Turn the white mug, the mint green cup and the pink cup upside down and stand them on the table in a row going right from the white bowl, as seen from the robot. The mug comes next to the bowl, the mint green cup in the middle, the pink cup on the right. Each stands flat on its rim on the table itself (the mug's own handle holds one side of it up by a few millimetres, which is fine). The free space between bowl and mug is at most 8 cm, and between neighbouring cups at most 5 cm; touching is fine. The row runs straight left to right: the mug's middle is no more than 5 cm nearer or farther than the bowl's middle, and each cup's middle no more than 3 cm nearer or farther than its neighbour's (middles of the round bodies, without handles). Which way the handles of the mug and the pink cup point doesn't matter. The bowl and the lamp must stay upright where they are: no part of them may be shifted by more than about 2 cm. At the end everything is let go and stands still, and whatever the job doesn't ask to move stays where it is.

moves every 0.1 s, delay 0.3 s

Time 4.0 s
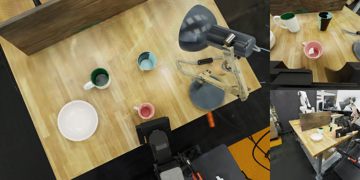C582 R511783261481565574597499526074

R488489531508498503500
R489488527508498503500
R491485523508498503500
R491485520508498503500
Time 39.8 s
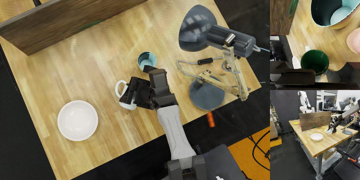C582 R490774281443578524576562481068

R506489481490517501490
R501490489495511502490
R498486498500507503490
R497486500502505503490
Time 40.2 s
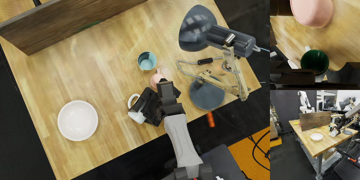C582 R498777269454587515570547447068

R498486501502504503490
R498486500502503503490
R498486501502503503490
R498486501502503503490
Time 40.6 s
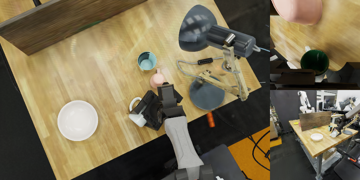C582 R498778267455588514568544441068

R497486501503502503490
R497487504504501503490
R497488506504500503490
R497491507504500502490
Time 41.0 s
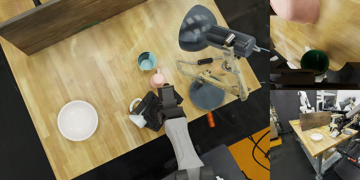C582 R499777266455588514566543439068

R497495506503500502490
R498497504
R498498503
R498498502
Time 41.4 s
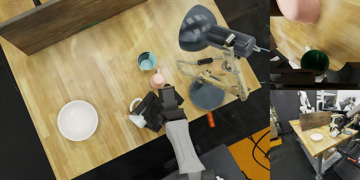C582 R498775266455588516565545439068

R499498501
R499498500
hold
hold
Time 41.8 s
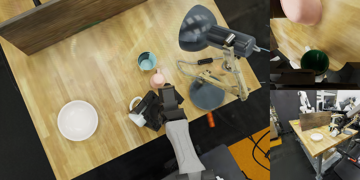C582 R498775267454587517565546440068

hold
hold
R500511498499499500490
R500522496
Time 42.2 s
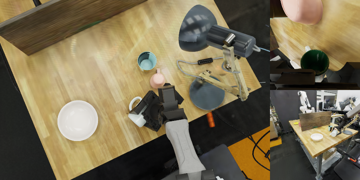C582 R498774267453587517565547440068

R500523498
R500525498
R501523497
R501523496497499499490
R501523494496499499490
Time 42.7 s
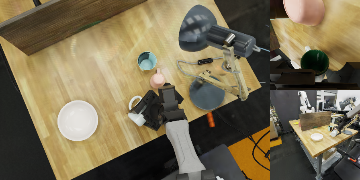C582 R498775268453586520564549441068

R501523493496499499490
R501524492495499499514
R502524491494499499507
R502522491494500499507
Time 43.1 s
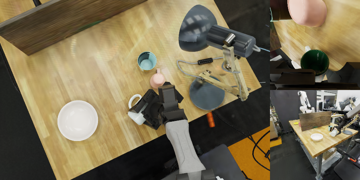C582 R497774269452585521564550442068

R502516492495500499500
R502511495497500498500
R503509496498500497500
R503508496498500497500
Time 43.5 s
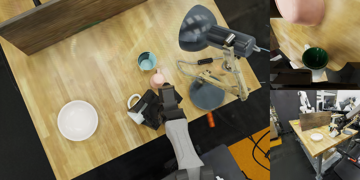C582 R497778269451585519564550441075

R503506496498500497500
R503505497
R503505497
R503504497
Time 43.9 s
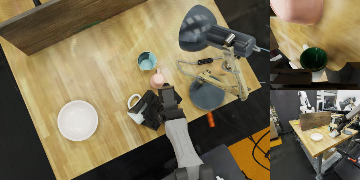C582 R497779268451585518564549441075

R503504497
R503504497
R502504497
R502504497
R503504498
R503504498
R502503498
R502503498
R503503498
R503503498
R502503498
R502503498
R502503498
R508493497
R513483495500501499500
R518472493501499498500
R522461491503498498500
R521457489511485492500
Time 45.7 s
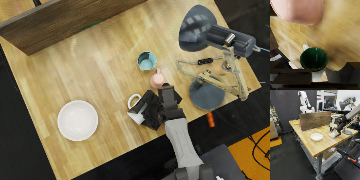C582 R497779268451585518565549442075

R516457490520473488500
R508458494528458484500
R502459497532449482500
R495460500532443482500
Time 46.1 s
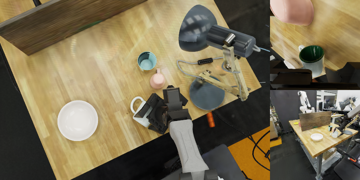C582 R505776263459590513573541445075

R491460502531440482500
R491461507530439484500
R491462510529439485500
R489461514528439485500
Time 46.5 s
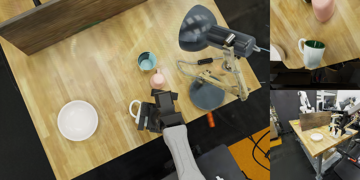C582 R508774256475596511596526494075

R487462516527438485500
R484464515525438485500
R484467514523438484500
R482469515521439483500
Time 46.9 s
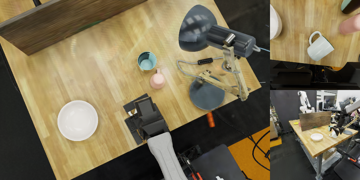C582 R508770253489598515583500555075

R479469518521439483500
R476468522521440484500
R473467524521440484500
R470467527520444485500
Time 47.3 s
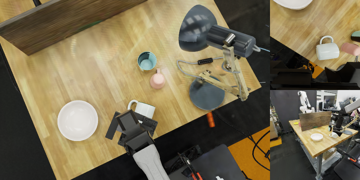C582 R508768251503598521531479593075

R467468527518448487500
R467472526516456491500
R468475524514463494500
R470475523513474501500
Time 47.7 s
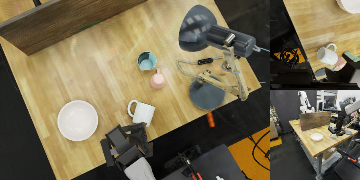C582 R508766251515594530467476591075

R470473522513482506500
R471474520512489512500
R473476516510493514500
R474478513509496516500
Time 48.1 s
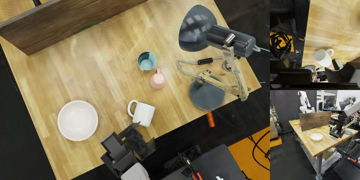C582 R507766253521590538433485573075

R474479511509497517500
R474480511509498517500
R474480511509498518500
R476481510508498517500
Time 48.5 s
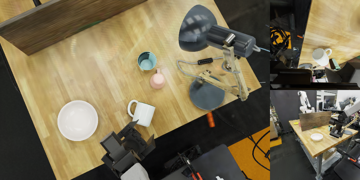C582 R506765255522589540428486569075

R479486508505498515500
R484494504502499511500
R489502501500499507500
R494504500499500504500
